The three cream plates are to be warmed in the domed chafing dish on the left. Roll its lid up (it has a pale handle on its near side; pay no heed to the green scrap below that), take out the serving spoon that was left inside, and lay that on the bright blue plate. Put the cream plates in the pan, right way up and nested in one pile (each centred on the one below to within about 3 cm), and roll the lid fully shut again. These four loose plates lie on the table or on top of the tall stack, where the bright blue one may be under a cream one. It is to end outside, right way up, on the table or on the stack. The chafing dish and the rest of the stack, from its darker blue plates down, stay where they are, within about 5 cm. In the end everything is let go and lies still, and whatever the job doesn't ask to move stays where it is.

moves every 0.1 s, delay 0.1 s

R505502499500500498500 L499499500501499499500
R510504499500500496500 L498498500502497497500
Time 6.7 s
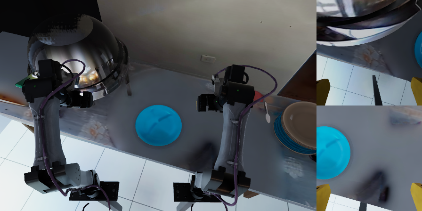C555 R557658359499590545600500502093 L417656361499588547600501502093

R522509498500499491495 L495496499505494494500
R534512496500499486495 L493494499508491490500
R544513495501499482492 L492491499510490488500
R546510494502497479495 L494486500513489487500
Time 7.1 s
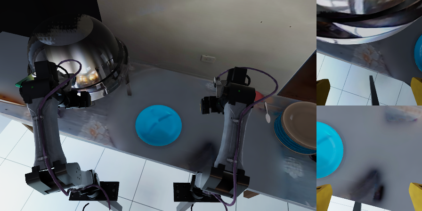C555 R564663359506591541600492502087 L414657360500588548599494510093

R541505495503496480500 L497485501513491488500
R542504496504496479495 L497485501514491487500
R544505496504496478495 L497485501514491487500
R541505496503497480500 L497486502513491488500
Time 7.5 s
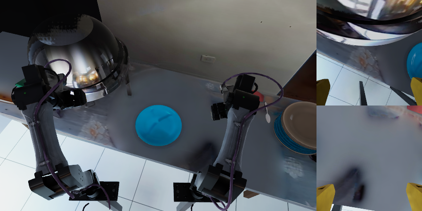C555 R577669356520589540597476504080 L411655359504583556596482520093

R543503497503497479494 L497485502513491488500
R545503499503496478494 L496484503514491487500
R542503498503497479500 L496485502513491488500
R543502498503497478495 L496484502514491488500
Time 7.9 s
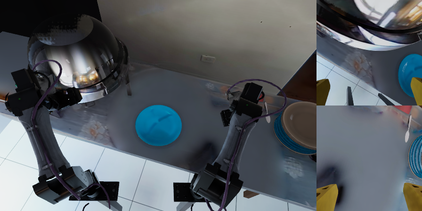C555 R589674354534586539592461506075 L408653359506577563590469530093

R545500499504497477495 L497483502515491488500
R543498499504497478500 L496484502514492489500
R545498499504497477494 L496483503514492488500
R546497500504497476494 L495482503514491488500
